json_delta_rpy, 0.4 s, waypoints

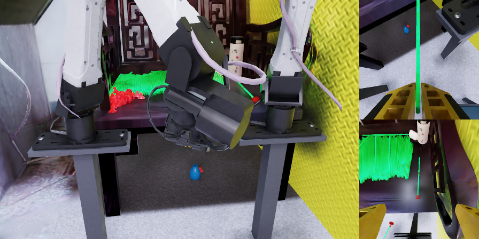R 274 -278 657, 50 -1 -87, -3 -100 -1, 94. L -78 -22 371, 61 -26 -75, -47 -88 -8, 4. Camera -581 75 638, 92 -10 -39, -11 -99 0

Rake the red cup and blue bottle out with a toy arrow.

{"right": {"position": {"x": 0.1, "y": 0.0, "z": 0.1}}, "left": {"position": {"x": -1.2, "y": 18.5, "z": -75.4}, "rotation": {"roll": 5.1, "pitch": 1.2, "yaw": -0.6}, "grip": 0.00}}
